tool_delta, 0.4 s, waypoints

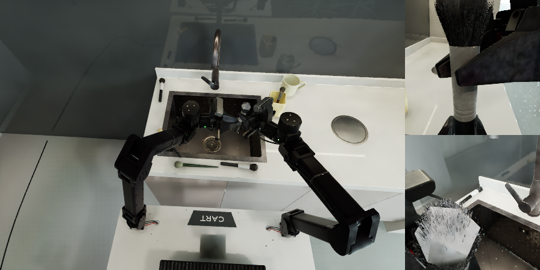R 150 659 483, -70 17 69, 71 16 68, 19. L 133 704 481, 100 -4 -4, -4 -7 -100, 17. Camera 912, 0 86 51, 100 0 0

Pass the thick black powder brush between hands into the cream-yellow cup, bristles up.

R499499500500500500492 L510500499501503505487
